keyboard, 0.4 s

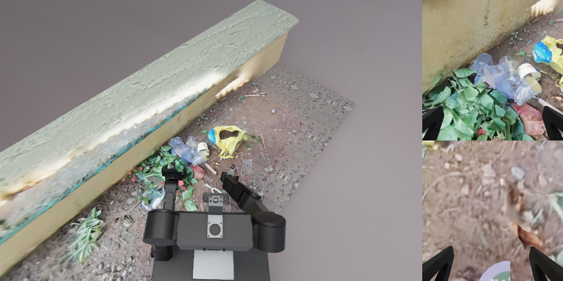R 172 1555 662, 17 83 53, 95 0 -30, 76. L -193 1271 609, 1 38 92, 100 4 -3, 99. Camera 1596, 2 85 53, 100 -2 0

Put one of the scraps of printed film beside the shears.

R> f6 s10 k2 e3 j1 x1
